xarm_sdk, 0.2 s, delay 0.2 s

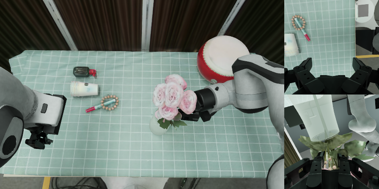R 421 -104 258, -37 92 12, -87 -39 29, 24. L 327 248 295, -3 -1 -100, -100 1 3, 85. Camera 227 -22 896, 35 2 -94, 8 -100 1
right.set_servo_cartesian([420.7, -103.5, 258.2, 67.3, 71.4, -179.4])
right.set_gripper_position(240)
left.set_servo_cartesian([327.4, 248.3, 294.6, 178.5, -0.5, -90.4])
left.set_gripper_position(850)

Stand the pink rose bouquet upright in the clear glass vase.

right.set_servo_cartesian([419.4, -101.9, 240.8, 66.7, 72.9, -178.7])
right.set_gripper_position(3)
